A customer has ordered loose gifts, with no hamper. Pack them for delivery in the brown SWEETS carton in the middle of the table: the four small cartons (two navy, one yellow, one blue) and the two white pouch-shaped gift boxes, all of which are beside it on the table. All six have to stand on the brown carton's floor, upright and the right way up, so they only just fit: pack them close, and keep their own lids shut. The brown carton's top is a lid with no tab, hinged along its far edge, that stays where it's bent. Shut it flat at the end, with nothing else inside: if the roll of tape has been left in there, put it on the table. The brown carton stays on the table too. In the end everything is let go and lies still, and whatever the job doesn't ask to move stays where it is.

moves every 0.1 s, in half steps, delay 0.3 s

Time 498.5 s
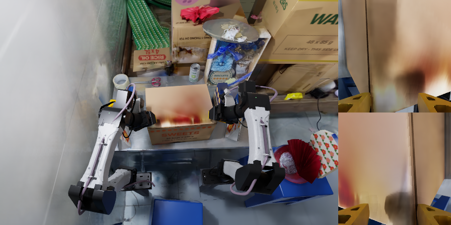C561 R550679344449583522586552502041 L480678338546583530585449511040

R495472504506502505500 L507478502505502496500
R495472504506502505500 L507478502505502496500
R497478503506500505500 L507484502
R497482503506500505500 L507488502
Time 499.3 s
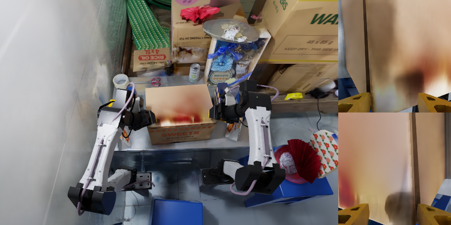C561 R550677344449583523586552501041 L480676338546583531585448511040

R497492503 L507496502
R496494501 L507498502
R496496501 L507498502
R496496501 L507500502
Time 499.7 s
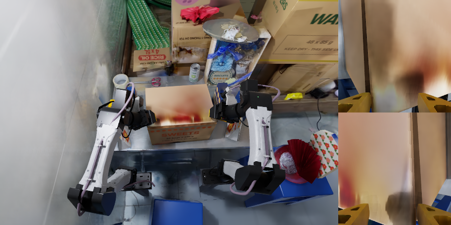C561 R550676344449582524585553501041 L480675338547582532585448511040

R496498501 L507500502
R496492501503498501500 L507494502
R494486502504500501500 L507488502501502497500
R494480502 L508482504
R494476502505502503500 L508478504501500497500
R494474502507502502500 L508474504503500497500
R494476502 L508474504501498497500
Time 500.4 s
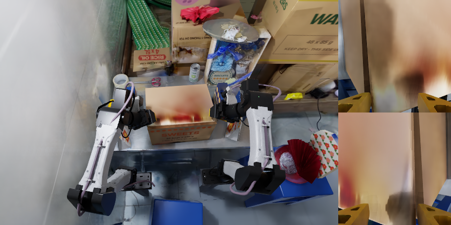C561 R550674344449582525585553501041 L480673338546582534585448510040

R495476504503502501500 L508474504501498497500
R495476504503502501500 L506474505501498497500
R495480504503502501500 L506476505499500498500
R495482504 L506478505499500498500
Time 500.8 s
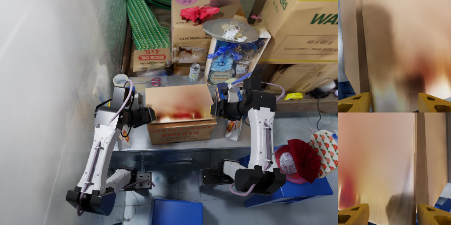C561 R550669345449581530585553502041 L480669339546581537585448509040

R495484504498502501500 L506480505500500500500
R495486506498502501500 L505482503500500500500
R495496504 L504488501
R494500502496500499500 L504494501496500499500
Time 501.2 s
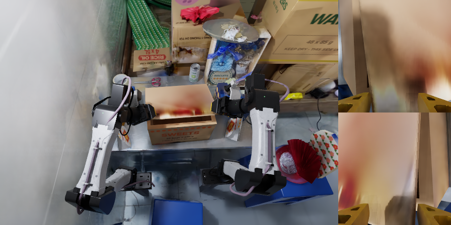C561 R550663346449578535584553504041 L480663340545579541584447509040

R496506499494500500500 L504498499
R496510499493500498500 L504500499
R496512499493498498500 L503502497
R496512499493498498500 L503504497
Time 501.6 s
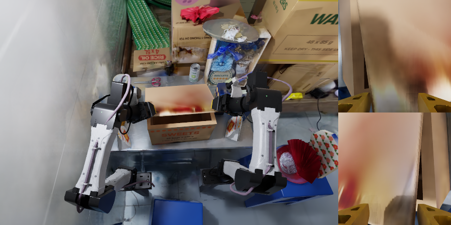C561 R550661347449577537584554504041 L480661341545579543585447509040

R496512499493498498500 L503504497
R496512499493498498500 L503504497
R496512499494498500500 L504502499
R496512499494498500500
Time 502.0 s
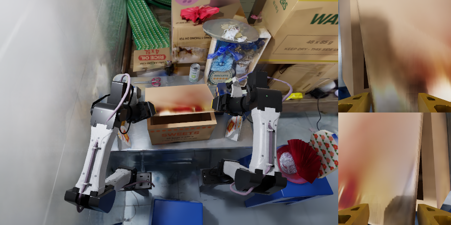C561 R550660347449577538584554503041 L480661341545579542584447509040

R495512497494498500500
R496512499494498500500
R496512499494498500500
R523508505497496499500 L498500501501500497512
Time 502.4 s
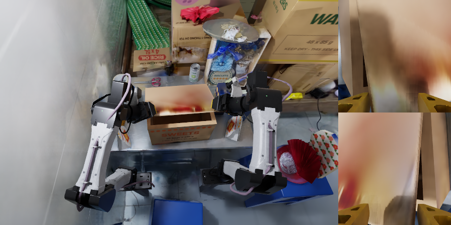C561 R550660347449578537584554503041 L480661340545579541584447510040

R550504514502494499500 L494500500504500492512
R569502512508494500500 L494504502504496492520
R584508515515496493500 L495510504506494494514
R588518512518496484523 L508514500505492494521
R586524515523496478523 L522516495503490495515
